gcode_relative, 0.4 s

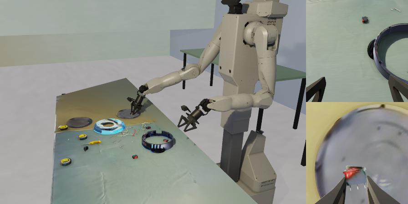R 731 -391 26, 51 11 -86, 22 -98 0, 28. L 607 282 164, 80 6 -59, -3 -99 -14, 89. Base. Camera 1307 1669 898, -32 -88 -34, -94 34 0

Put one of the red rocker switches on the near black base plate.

T1 G91 G1 X3.5 Y1.0 Z3.2 A0.0 B-0.3 C0.1 S15.9
